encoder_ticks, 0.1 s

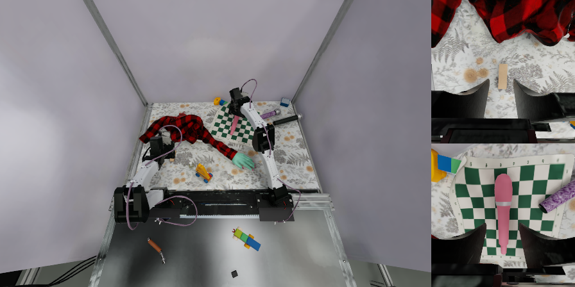R joints 20 149 144 -55 18 34, 570 -131 84, 57 -12 -81, -30 -95 -7, 72. L joints 1 62 28 -9 3 3, 285 303 74, 73 -5 -68, -6 -100 0, 53. Camera -184 5 957, 51 1 -86, 0 -100 -2
2280,3744,3692,1428,2251,2437,72,2063,2752,2366,1941,2086,2085,53

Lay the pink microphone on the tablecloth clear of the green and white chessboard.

2285,3731,3656,1454,2256,2446,70,2060,2765,2354,1968,2088,2086,52
